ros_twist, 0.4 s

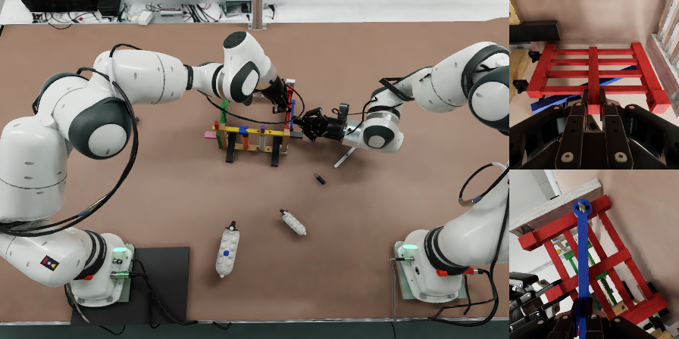R 452 -120 97, 35 92 -16, -47 3 -88, 11. L 488 -93 121, -6 -48 -87, 99 -14 1, 15. Camera -85 30 1055, 34 0 -94, -1 -100 0

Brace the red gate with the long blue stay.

right_twist: {linear: {x: -0.002, y: 0.000, z: -0.008}, angular: {x: 0.00, y: -0.07, z: 0.01}}
right_gripper: {position: 0.000}
left_twist: {linear: {x: 0.000, y: 0.000, z: 0.000}, angular: {x: 0.00, y: 0.00, z: 0.00}}
left_gripper: {position: 0.000}
